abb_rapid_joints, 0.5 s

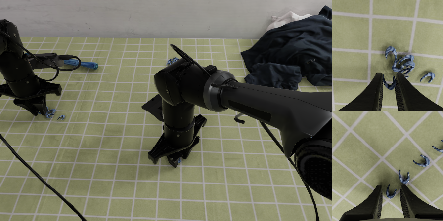R joints 41 130 -104 -1 67 -2, 349 -5 10, 0 0 -100, 67 -74 0, 23. L joints 7 132 -108 -3 66 4, 480 333 29, 8 1 -100, 3 -100 -1, 13. Camera 11 18 525, 68 0 -73, 0 -100 -1
T_ROB_R: MoveAbsJ [41.1,129.7,-103.7,-1.4,66.5,-1.6], vmax, fine, tool0;
T_ROB_R: g_MoveTo 23.4;
T_ROB_L: MoveAbsJ [7.0,131.6,-108.3,-3.1,66.2,3.5], vmax, fine, tool0;
T_ROB_L: g_MoveTo 12.7;

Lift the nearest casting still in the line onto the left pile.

T_ROB_R: MoveAbsJ [41.0,130.1,-103.5,-1.2,66.3,-1.8], vmax, fine, tool0;
T_ROB_R: g_MoveTo 0.0;
T_ROB_L: MoveAbsJ [7.0,131.5,-106.9,-3.2,64.5,3.1], vmax, fine, tool0;
T_ROB_L: g_MoveTo 23.7;
